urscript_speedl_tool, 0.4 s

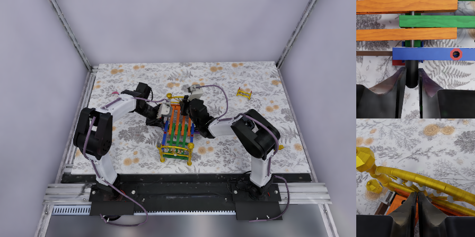R 2 847 592, -39 23 89, 91 28 32, 3. L -94 883 490, 70 71 -8, -13 2 -99, 15. Camera 949, -2 86 51, 100 2 0

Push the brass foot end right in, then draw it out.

speedl(in_tool([0.000, 0.000, 0.002, -0.01, 0.00, 0.00]), a=5) # right
rq_move(244) # right
speedl(in_tool([0.000, 0.001, 0.001, 0.00, 0.00, 0.00]), a=5) # left
rq_move(255) # left
